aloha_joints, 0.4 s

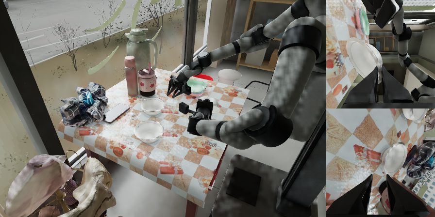R joints -42 26 -56 -73 -43 -9 -36, 562 -22 82, 39 40 -83, 57 60 56, 34. L joints -19 56 -52 -100 106 37 -41, 348 29 140, 17 -98 -1, -1 -1 100, 7. Camera 130 821 673, 40 -71 -58, -87 -49 0
[-0.338, 0.981, -0.905, -1.746, 1.843, 0.647, -0.709, 0.08, -0.726, 0.445, -0.980, -1.283, -0.743, -0.159, -0.626, 0.38]

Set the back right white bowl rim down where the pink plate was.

[-0.316, 0.946, -0.900, -1.687, 1.807, 0.648, -0.738, 0.07, -0.722, 0.394, -0.965, -1.242, -0.761, -0.152, -0.629, 0.38]
